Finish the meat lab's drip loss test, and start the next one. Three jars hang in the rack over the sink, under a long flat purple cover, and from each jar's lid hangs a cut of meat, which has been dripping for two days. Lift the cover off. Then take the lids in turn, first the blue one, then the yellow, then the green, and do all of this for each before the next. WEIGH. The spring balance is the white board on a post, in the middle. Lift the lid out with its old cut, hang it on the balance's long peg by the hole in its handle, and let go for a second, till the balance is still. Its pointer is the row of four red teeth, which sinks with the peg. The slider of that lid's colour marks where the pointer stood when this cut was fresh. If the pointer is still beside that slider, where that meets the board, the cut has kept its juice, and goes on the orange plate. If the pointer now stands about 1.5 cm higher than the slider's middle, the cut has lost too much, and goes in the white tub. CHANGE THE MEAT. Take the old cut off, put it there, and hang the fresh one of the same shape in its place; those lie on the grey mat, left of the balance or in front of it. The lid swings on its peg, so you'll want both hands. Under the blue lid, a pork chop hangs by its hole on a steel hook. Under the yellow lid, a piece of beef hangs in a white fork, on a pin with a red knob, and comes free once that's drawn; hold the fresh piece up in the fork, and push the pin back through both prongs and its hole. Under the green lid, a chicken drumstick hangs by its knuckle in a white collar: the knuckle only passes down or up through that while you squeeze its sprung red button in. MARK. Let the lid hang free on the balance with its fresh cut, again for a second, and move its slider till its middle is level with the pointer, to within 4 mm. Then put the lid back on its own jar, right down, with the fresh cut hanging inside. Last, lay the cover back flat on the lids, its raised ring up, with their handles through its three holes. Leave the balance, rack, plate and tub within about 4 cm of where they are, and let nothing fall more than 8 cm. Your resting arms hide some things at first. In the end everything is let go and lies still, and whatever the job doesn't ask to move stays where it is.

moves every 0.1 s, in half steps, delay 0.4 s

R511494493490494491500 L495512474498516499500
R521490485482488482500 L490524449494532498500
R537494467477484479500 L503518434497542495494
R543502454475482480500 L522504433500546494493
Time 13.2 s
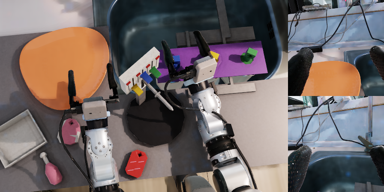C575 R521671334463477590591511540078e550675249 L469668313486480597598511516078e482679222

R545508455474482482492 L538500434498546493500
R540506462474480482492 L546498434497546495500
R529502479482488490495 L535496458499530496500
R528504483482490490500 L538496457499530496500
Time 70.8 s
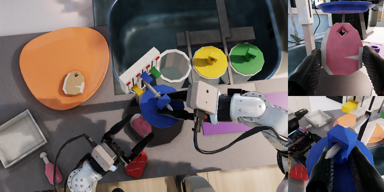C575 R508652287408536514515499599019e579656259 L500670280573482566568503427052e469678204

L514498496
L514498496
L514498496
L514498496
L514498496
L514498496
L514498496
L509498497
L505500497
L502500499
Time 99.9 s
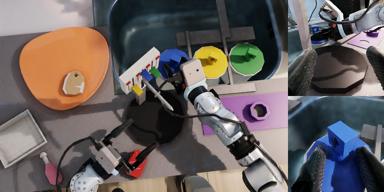C575 R519693326457538582589501546039e566672252 L500681278574496567567500426069e468677201

hold
R514486479498500499510
R530470457500500500510
R527466450499498502506
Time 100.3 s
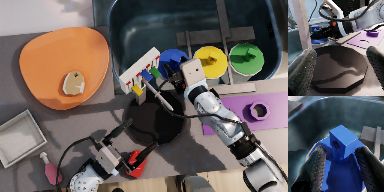C575 R519692326457538582589501546039e566672252 L500681278574496567567500426069e468677201

R538478457499496502500
R555490462499496502500
R557496469500496500500
R558494482501494502500
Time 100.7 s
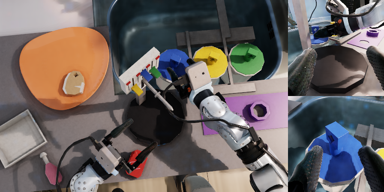C575 R524689321457538582589500546049e572672248 L500681278574496567567500426069e468677201

R562496495503494503500
R563500500
R553500510
R544502513499500502500
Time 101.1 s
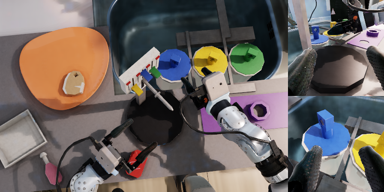C575 R532688315456539581588500548050e580671243 L500681278574496567567500426069e468677201

R539506516
R536508513500500500500
R533508510
R531504509
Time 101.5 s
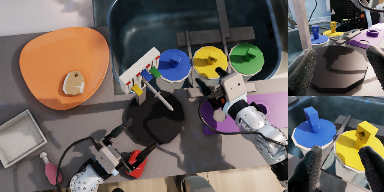C575 R541687316453537580586500551050e585668240 L500681278574496567567500426069e468677201

R529506509
R529508509
R529506509499500498500
R525504507
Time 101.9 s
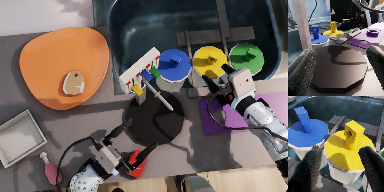C575 R545687318451536579585501552050e586667240 L500681278574496567567500426069e468677201

R519502506
R513502504
R512500503
R512500503
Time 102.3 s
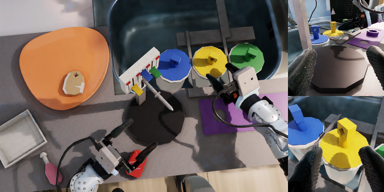C575 R548688319450537579585502553050e587666240 L500681278574496567567500426069e468677201

R512500503
R512500503
R512500503
R510502501
R506502500
R504502499
R504504499
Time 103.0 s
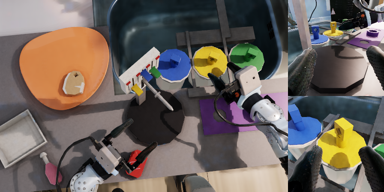C575 R549688319450537579585501553050e587665241 L500681278574496567567500426069e468677201

R504504499
R504504499
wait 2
R492510514
R483516530
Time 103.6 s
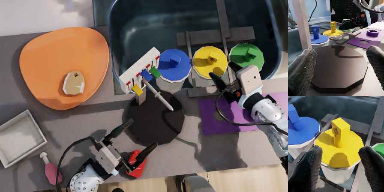C575 R549688319451537579585501552050e587665241 L500681278574496567567500426069e468677201

R477522537
R476526531
R480522525
R481518522500500500500
R486512513
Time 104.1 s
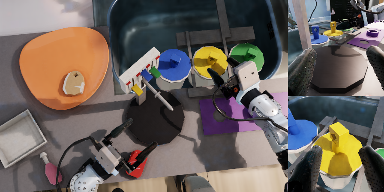C575 R547689324451536580585500552050e584666244 L500681278574496567567500426069e468677201

R488508505
R491502502500498500460
R489500501500498500460
R490498499500496500474
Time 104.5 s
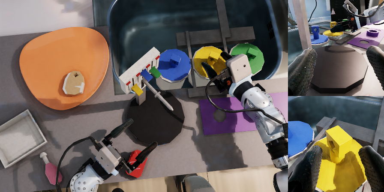C575 R545692328452536580586500551050e580667248 L500681278574496567567500426069e468677201

R496500501501500498490
R496500501500500500490
R496498501500500500490
R495478503
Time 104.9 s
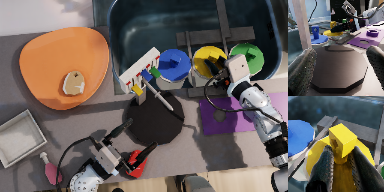C575 R545693328451536579585501552020e579667249 L500681278574496567567500426069e468677201

R496456501
R493420502
R489392501
R485382500
R486380498
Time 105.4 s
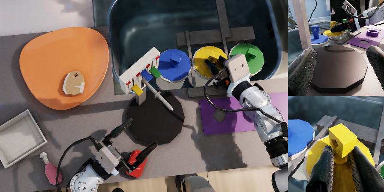C575 R545692328452538579586499552020e580666249 L500681278574496567567500426069e468677201

R488382497
R491384495
R491426495
R493468496
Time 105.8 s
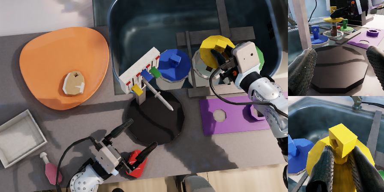C575 R545675329453537580586498551020e584661251 L500681278574496567567500426069e468677201

R495492496
R494490498
R496488501
R494488500
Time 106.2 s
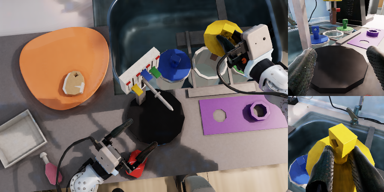C575 R545659329453538580586499551019e585654256 L500681278574496567567500426069e468677201

R496490501
R496488501
R494488500
R496490501
R496488501
R494488500
R496488501
R496488501
R494488500
R496488501
R496488501
R494488500
R496488501
R494488500
R494488500
R494488500
R494488500
R494488500
R496490501
R498494499
hold
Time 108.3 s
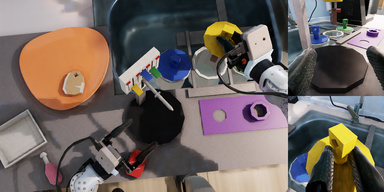C575 R545659329453538580586500551020e585654256 L500681278574496567567500426069e468677201

hold
hold
hold
R490494472500486500490
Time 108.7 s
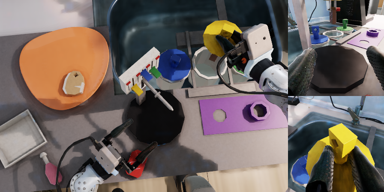C575 R544658329452537580586500551020e585654256 L500681278574496567567500426069e468677201

R479490444500474500490
R476488434500470500490
R469486430500466500490
R468486426500462500490
R476492447499470502490
R474494448499468502490
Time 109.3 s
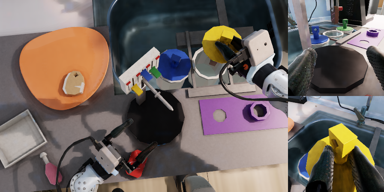C575 R542657322444537574579500561020e588653253 L500681278574496567567500426069e468677201

R470492445499464502490
R466494438500458500490
R464494437499454502490
R466498438500454500490
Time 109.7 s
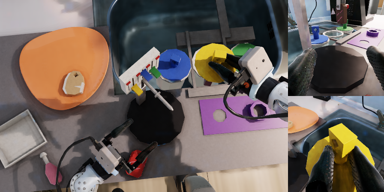C575 R538655312431537562567500574020e591651250 L500681278574496567567500426069e468677201

R470502441500456500490
R468504440500456500490
R468504440499456498490
R469502443501456498490
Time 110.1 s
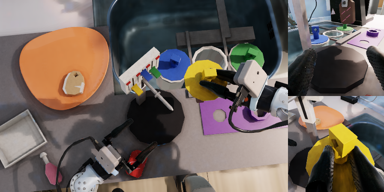C575 R531653300416536541544501590020e593649248 L500681278574496567567500426069e468677201

R472504446499460498490
R480506463498472499490
R484506470498476499490
R485506475498480499490
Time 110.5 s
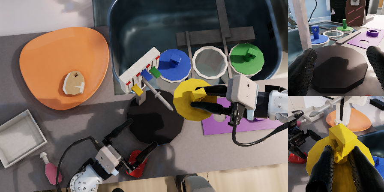C575 R524651288407536513514500599020e593648249 L500681278574496567567500426069e468677201

R486504477498482499490
R487506481496484499490
R489506486498488499490
R490506497498494499490
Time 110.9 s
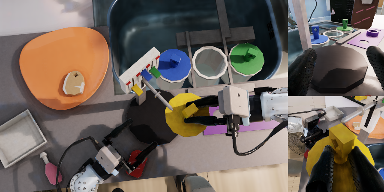C575 R521651281407536498498499600020e592647251 L500681278574496567567500426069e468677201

R489506507498496499490
R486506511
R486508513496498499490
R491510510
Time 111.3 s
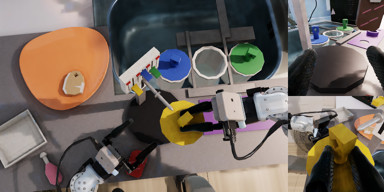C575 R518651278408536489487499599020e590647253 L500681278574496567567500426069e468677201

R498510508
R502510507
R501506504
R500506506
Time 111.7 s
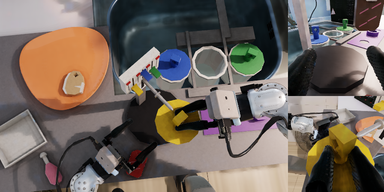C575 R516650278408536486484498599020e588648255 L500681278574496567567500426069e468677201

R500506506
R501506504
R500506506
R501506504
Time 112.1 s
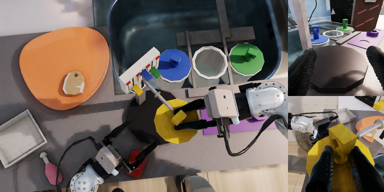C575 R515651279408536486484499599020e588648256 L500681278574496567567500426069e468677201

R501506504
R500506506
R501506504
R501506504
R501504504
R501506504
R501506504
R501506504
R501504504
R501504504
R501504504
R501504504
R501504504
R501504504
R501504504
R501504504
R501504502
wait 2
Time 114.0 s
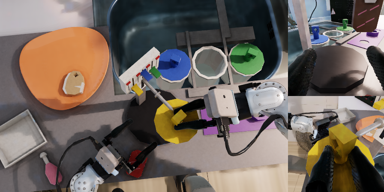C575 R515651279408536486484499599020e588648256 L500681278574496567567500426069e468677201

hold
R499502502
R497500503
R493500508
R491500510
R488500511
R488500511
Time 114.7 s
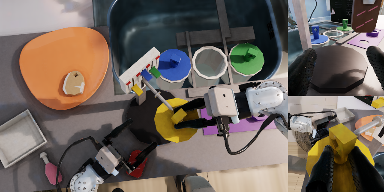C575 R515652279408536486485500599020e587648256 L500681278574496567567500426069e468677201

R488500513
R488502513
R491500510
R491500510
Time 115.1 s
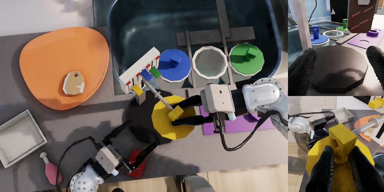C575 R514652281408536486485500599020e586648258 L500681278574496567567500426069e468677201

R490500512
R488500513
R488500513
R488500513
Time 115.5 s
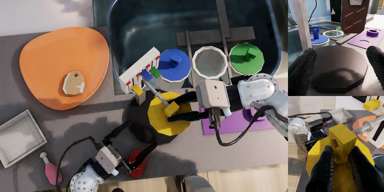C575 R512652283408536486485501599020e584648259 L500681278574496567567500426069e468677201

R488500513
R491498510
R494498507
R497498503
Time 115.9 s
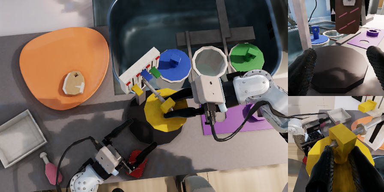C575 R510652285408536486485501599020e582648261 L500681278574496567567500426069e468677201

hold
R499496502
R499496502
hold
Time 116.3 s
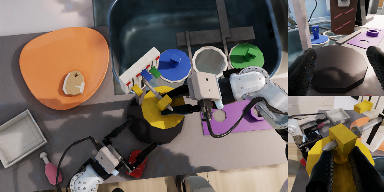C575 R509652286408537486485501599020e580648262 L500681278574496567567500426069e468677201

hold
Re513472500
Re524444497
R497498495e526426495
